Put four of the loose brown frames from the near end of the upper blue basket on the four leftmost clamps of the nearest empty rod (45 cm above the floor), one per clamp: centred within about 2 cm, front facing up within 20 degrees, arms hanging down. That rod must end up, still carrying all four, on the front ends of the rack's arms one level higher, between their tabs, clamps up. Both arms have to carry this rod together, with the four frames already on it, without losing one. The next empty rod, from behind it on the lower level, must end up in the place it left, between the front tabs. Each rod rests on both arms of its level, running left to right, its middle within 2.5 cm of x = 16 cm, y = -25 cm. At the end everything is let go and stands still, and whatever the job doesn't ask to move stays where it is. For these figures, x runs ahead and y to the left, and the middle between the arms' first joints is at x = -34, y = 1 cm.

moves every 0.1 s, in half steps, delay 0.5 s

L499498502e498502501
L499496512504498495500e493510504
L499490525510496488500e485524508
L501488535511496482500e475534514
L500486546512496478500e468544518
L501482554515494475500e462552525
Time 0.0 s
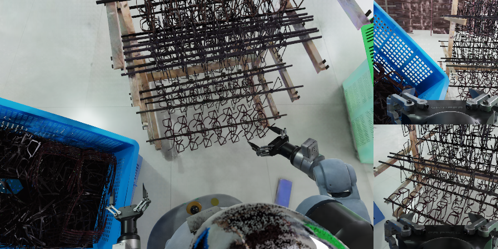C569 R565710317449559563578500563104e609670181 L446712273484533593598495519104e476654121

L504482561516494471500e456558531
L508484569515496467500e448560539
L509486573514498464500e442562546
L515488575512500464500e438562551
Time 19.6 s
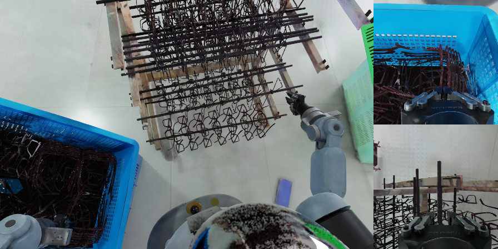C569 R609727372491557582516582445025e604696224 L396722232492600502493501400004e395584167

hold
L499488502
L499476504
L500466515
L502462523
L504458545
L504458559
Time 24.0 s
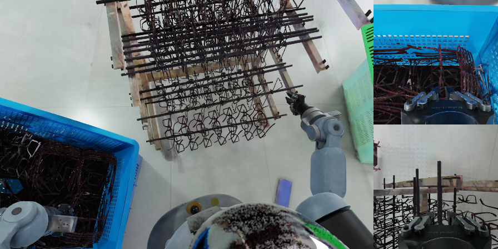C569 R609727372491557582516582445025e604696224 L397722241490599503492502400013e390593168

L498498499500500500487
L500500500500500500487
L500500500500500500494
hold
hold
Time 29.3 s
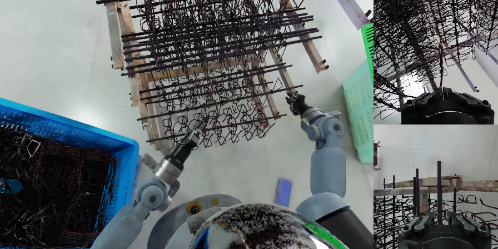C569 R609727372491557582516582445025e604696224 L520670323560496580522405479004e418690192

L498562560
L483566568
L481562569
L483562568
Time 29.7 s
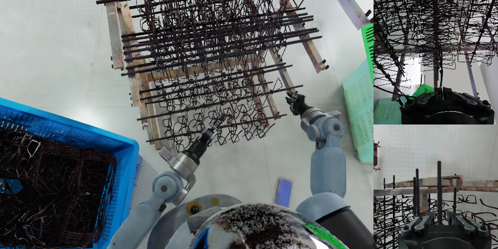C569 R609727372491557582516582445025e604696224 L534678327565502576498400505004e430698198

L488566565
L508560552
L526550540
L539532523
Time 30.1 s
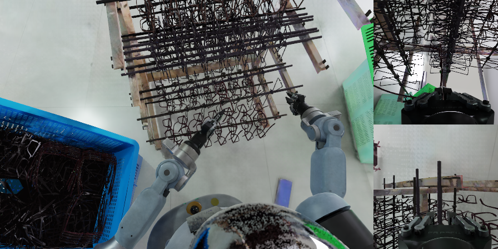C569 R609727372491557582516582445025e604696224 L532690339566503575497400506004e434700205

L539524517e511498534
L530514512e502494532
L525510509
L515506506
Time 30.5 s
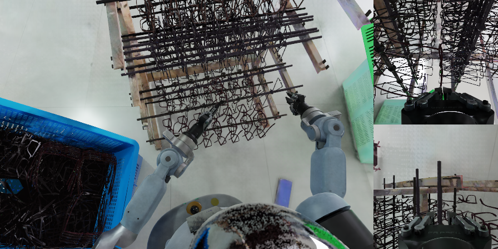C569 R609727372491557582516582445025e604696224 L534702350565503576497400506004e438701213

L509502505
L503500503e490494512
Le491494510
hold
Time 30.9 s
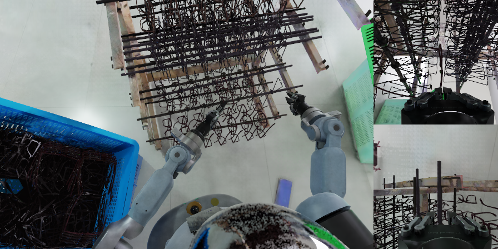C569 R609727372491557582516582445025e604696224 L540705353565504576498400507004e441701218

hold
hold
L500510500
L502516501
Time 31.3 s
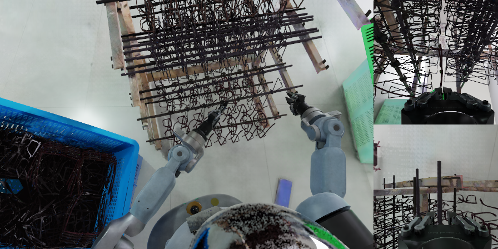C569 R609727372491557582516582445025e604696224 L541705353565503576497400507004e441700220

L502518501
L504514501500502500497e490494514
L504512501e487492517
L499512502
L500510500
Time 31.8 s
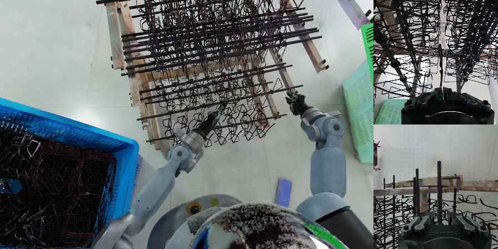C569 R609727372491557582516582445025e604696224 L540707354565503576498400506004e440700220

L500510500
L502506501
Le493496509
Le493496509
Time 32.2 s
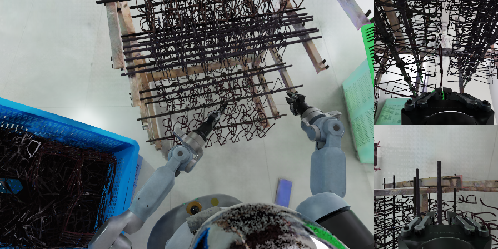C569 R609727372491557582516582445025e604696224 L541709354566503575498400506004e439699222

hold
hold
hold
L498502501500500500514
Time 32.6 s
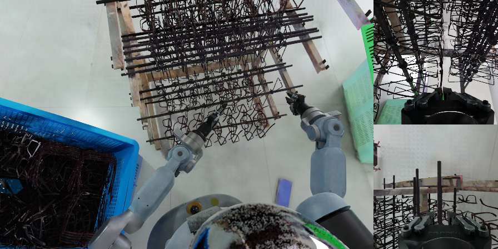C569 R609727372491557582516582445025e604696224 L541710354566503575497400506004e439699222

L498502501500500500510
L498500499500500500507
hold
hold
hold
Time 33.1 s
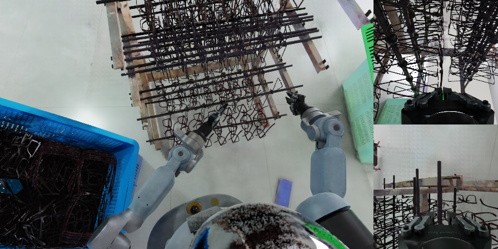C569 R609727372491557582516582445025e604696224 L541711354566503575498400506006e439699223

L497498495
L491498489
L459504476506500508500
L429506466510498515500
L393514468517494528500
L373510471525494538500
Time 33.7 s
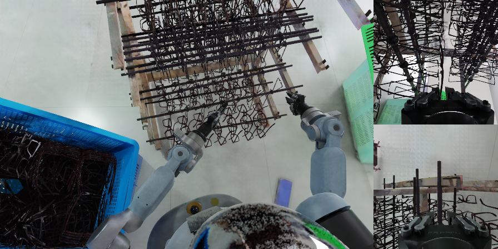C569 R609727372491557582516582445025e604696224 L541711353566503575498400506013e437698222

L365510469526496542500
L372500467527498543500
L383492459527502543500
L387488452525504544500
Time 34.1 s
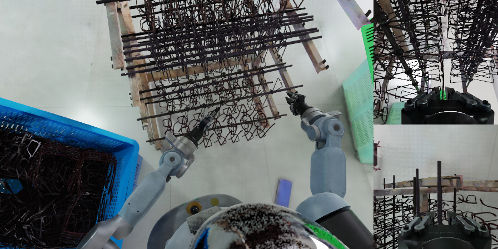C569 R609727372491557582516582445025e604696224 L527712348564505577510400498013e427694215

L397484446524508546500
L408482443523510546500
L415482439521512545500
L419480434521514545500
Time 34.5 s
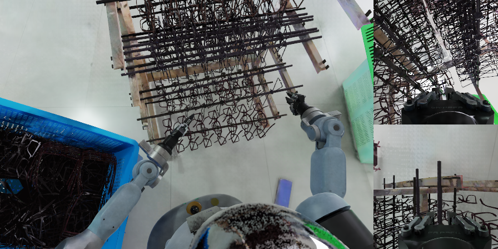C569 R609727372491557582516582445025e604696224 L500714340561509579541411479013e409683205

L426482432518518547500
L432486429514520547500
L437486427512522545500
L440488423512522545500
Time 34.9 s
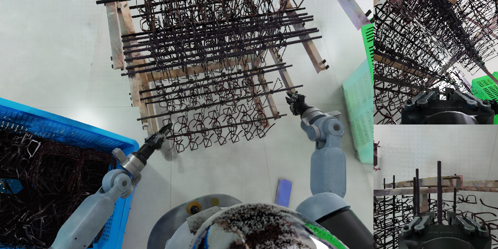C569 R609727372491557582516582445025e604696224 L479712328561517577566435462013e395667194

L440494423508524546500
L443496420504526545500
L443498420504526545500
L443500420504528545500
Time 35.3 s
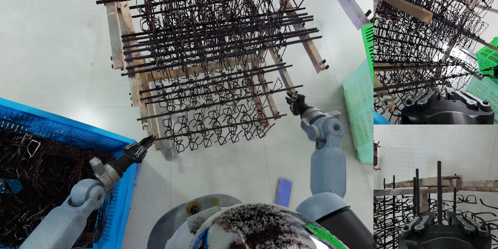C569 R609727372491557582516582445025e604696224 L464710312564531570576465445013e387647184

L442502417498528543500
L436504416496528543500
L434504415496530543500
L434506417495530542500
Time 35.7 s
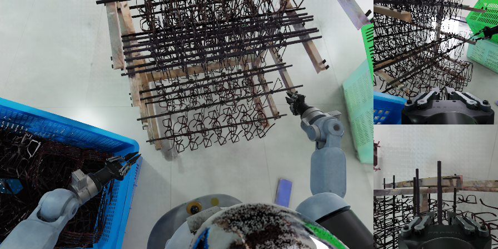C569 R609727372491557582516582445025e604696224 L452711294563550560571494430013e385628174

L429504418491530541500
L426504415489528540500
L421502418489528540500
L424500415487530540500
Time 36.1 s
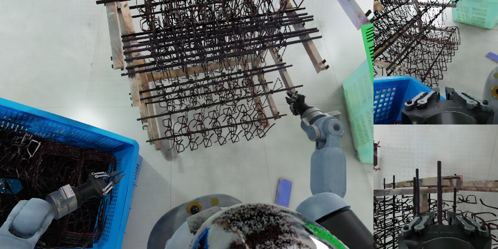C569 R609727372491557582516582445025e604696224 L438713275555570545553512416013e387612166

L419494417485530539500e525438492
L417490417480528540500e523440498
L415488418479528540500
L416486421479528538500
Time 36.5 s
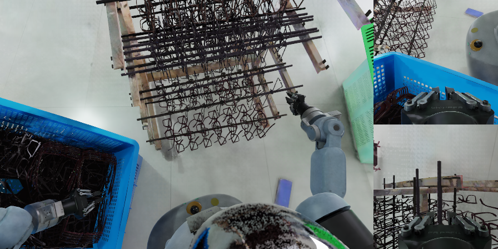C569 R609727372491557582516582445025e604696224 L421715256539588528528517406013e392599161

L444502441487518525500
L475520462492510512500
L495526474497504503500
L500520485
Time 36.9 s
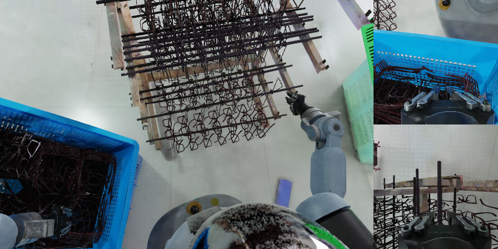C569 R609727372491557582516582445025e604696224 L402713238514599509503508400013e397588159

L501514490
L501508496
L501504498
hold
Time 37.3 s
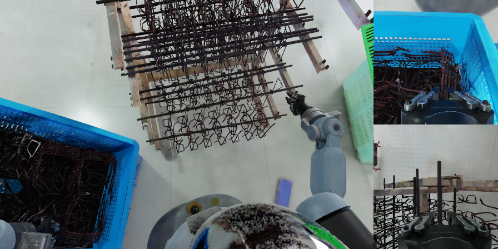C569 R609727372491557582516582445025e604696224 L394715229502600502493502400013e399584159

hold
hold
hold
L504508501499500502500
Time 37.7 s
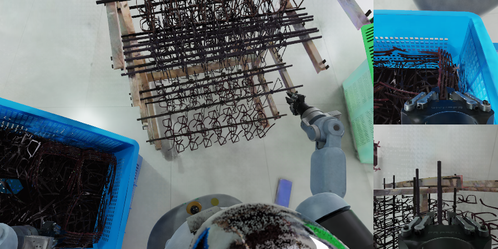C569 R609727372491557582516582445025e604696224 L394717228502600501493502400013e399584159

L506516502498500506500
L509518505
L509514507
L502510507
L500508508
L499508510
L499510510
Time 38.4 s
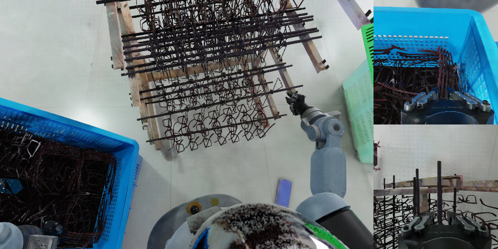C569 R609727372491557582516582445025e604696224 L395719228500600501493501400013e398585160

L500510508
L498510506
L497506503
hold
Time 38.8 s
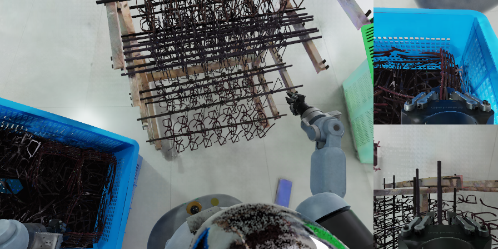C569 R609727372491557582516582445025e604696224 L396721229500600501493501400013e396588161

hold
hold
hold
L500500500499500502487
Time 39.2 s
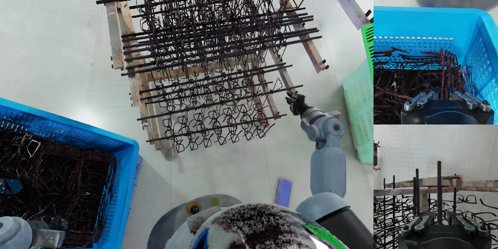C569 R609727372491557582516582445025e604696224 L396723230500600501493501400013e395590162

L500500500499500502487
L504500501500500500494
hold
hold
hold
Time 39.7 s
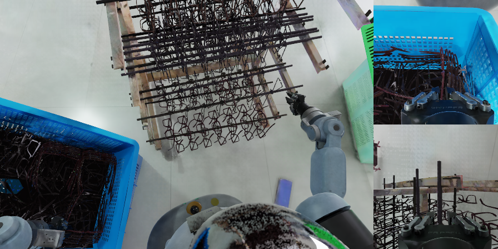C569 R609727372491557582516582445025e604696224 L395723230499600501493500400006e394590162

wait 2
L502486501
L501474502
L498464514
L497460524
L500456546
L499454562
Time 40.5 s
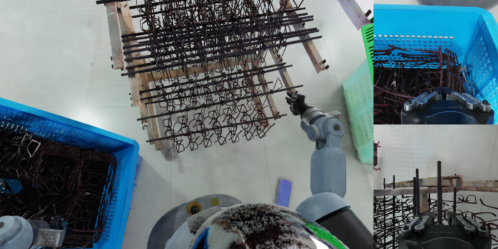C569 R609727372491557582516582445025e604696224 L396723230499600500493500400004e395590162

L499452572
L499452572
L497470547
L497490520
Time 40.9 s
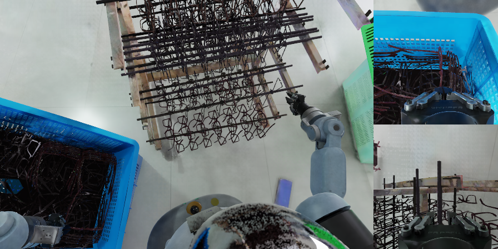C569 R609727372491557582516582445025e604696224 L397715234499600499493499400004e394592161

L493498502
L496498501
L496498501
L496498501
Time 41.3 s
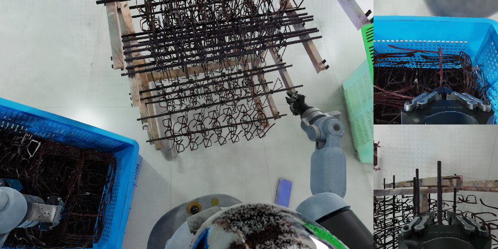C569 R609727372491557582516582445025e604696224 L398707247499600500492500400004e390600163

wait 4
L523490506503498490497
L548480513505498481497
L575468527510498472497
L599460534512496464497
L613458542514494458497
L622460546513492454497
L625462551511492451497e490520514
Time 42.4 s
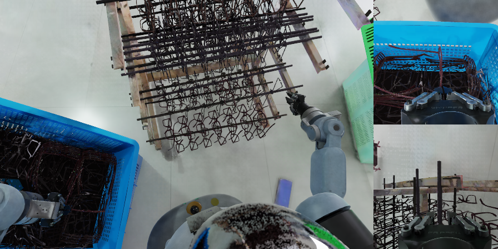C569 R609727372491557582516582445025e604696224 L403705248506600502494503400004e390601163

L625462551511490451497e487524517
L621462550510486451497
L621460550508486448497
L613456550506484450497
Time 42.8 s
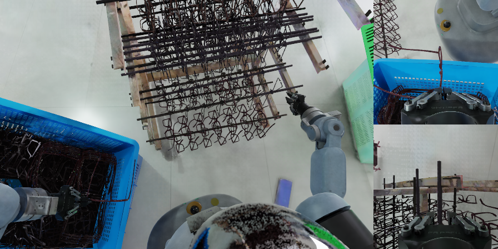C569 R609727372491557582516582445025e604696224 L427696257537592512502513401004e390603163

L609456549504482449497
L601458549499482450497
L595458547497482449497
L584458548497478449497
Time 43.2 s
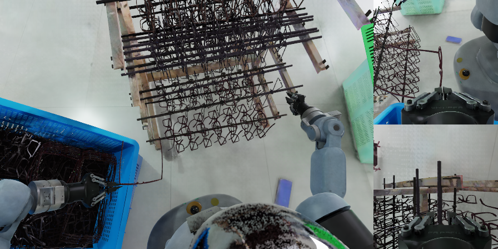C569 R609727372491557582516582445025e604696224 L453686269566571524517517403004e388610166

L579460545495478451497
L569464544491480452497
L562464544489480451497
L552472544484478452497
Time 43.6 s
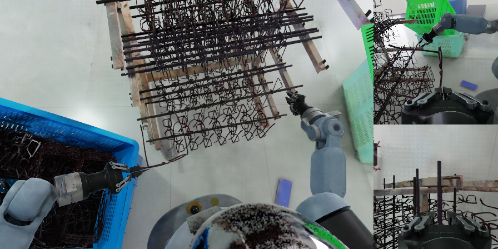C569 R609727372491557582516582445025e604696224 L474676281583542537537509407004e385621171

L549474541482478451497
L543482541480480453497
L539486540477480454497
L532494540475480456497
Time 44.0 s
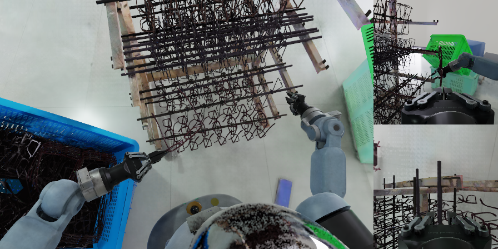C569 R609727372491557582516582445025e604696224 L488666292585514550552488415004e386636175

L532498534473484455497
L528508533469486456497
L528514533466486457497
L529522531466488459497
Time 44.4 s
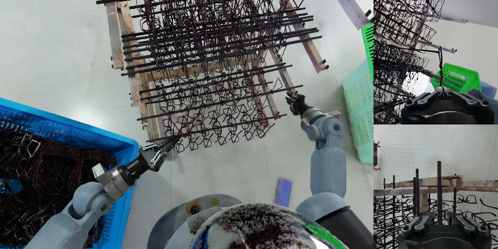C569 R609727372491557582516582445025e604696224 L496661303577494564556457429004e389652179

L529526529465490461497
L530534527463492463497
L533540524461494462497e554560507
L536548520458496463497e554556507
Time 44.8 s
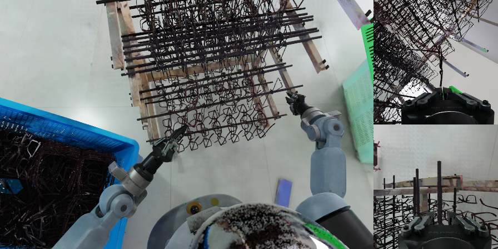C569 R609727372491557582516582445025e604696224 L500662311565487575545427448004e396667183

L538550521458500465497
L540554521461502468497
L537558523462504471497
L521564537479504486497
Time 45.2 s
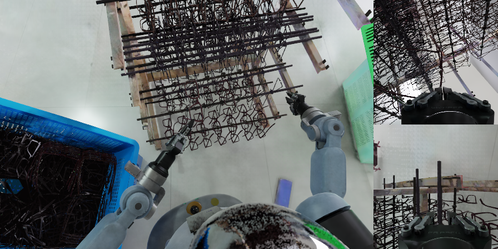C569 R609727372491557582516582445025e604696224 L506668318557491582523406474004e406679185

L501562556
L488566567
L484564566
L486564565
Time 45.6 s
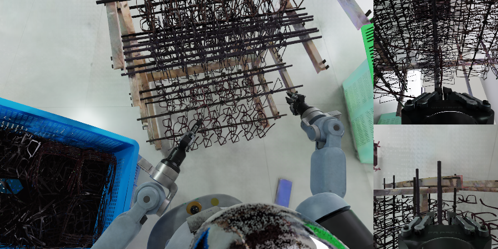C569 R609727372491557582516582445025e604696224 L513680323557503582498400504004e415688189

L492566564
L510560553
L526552542
L538536527
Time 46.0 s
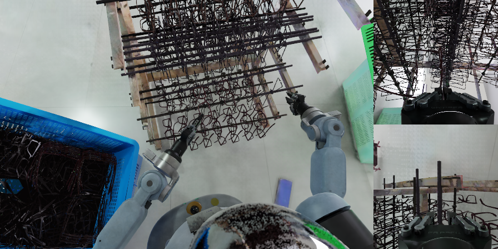C569 R609727372491557582516582445025e604696224 L512691335557503582498400505004e420692196

L538524519
L532514513
L525510509
L515506504
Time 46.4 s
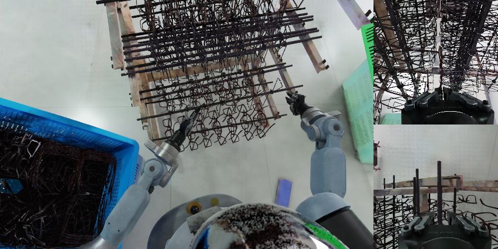C569 R609727372491557582516582445025e604696224 L514703347557504582498400506004e426696205

L512502503
L508500502
L506500500
hold
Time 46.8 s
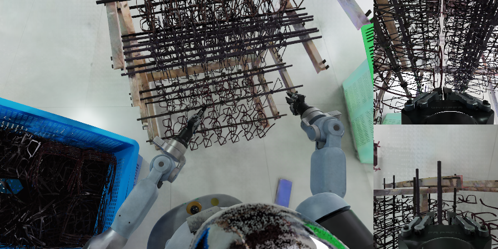C569 R609727372491557582516582445025e604696224 L519706349557504582498400506004e430698208

hold
hold
hold
hold
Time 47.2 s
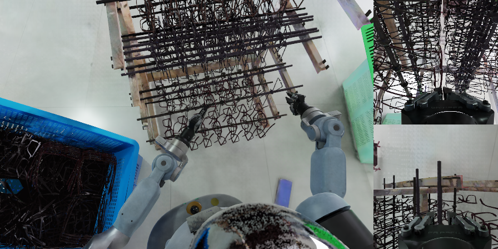C569 R609727372491557582516582445025e604696224 L520707350557504582498400506004e431698209

L500506500
L501512498
L502518499
L503518497
L502512499
L502510499
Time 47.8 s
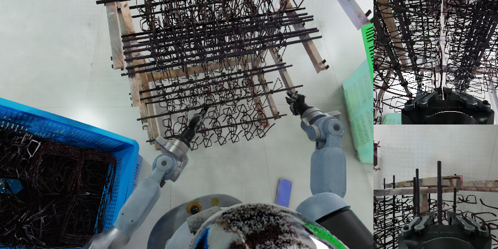C569 R609727372491557582516582445025e604696224 L521707350557503582498400506004e431698209

L502510499
L501508498
L501506498
hold
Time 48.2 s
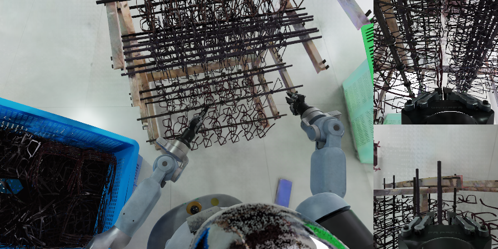C569 R609727372491557582516582445025e604696224 L521710350557504582498400506004e432698209

hold
hold
hold
L501502498498500499514
